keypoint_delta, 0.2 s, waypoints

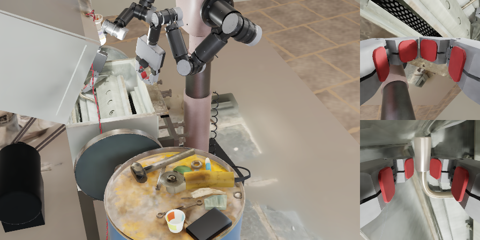R -562 1403 2107, -42 90 -7, 91 42 -9, 27. L -177 1214 1894, -19 94 29, -68 -34 65, 0. Base. Head -6 60. Camera 1378, 0 61 79, 100 0 0

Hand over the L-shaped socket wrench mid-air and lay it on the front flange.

R499499500496499500505503499 L500500500500500500500500500 B500500500 E501500
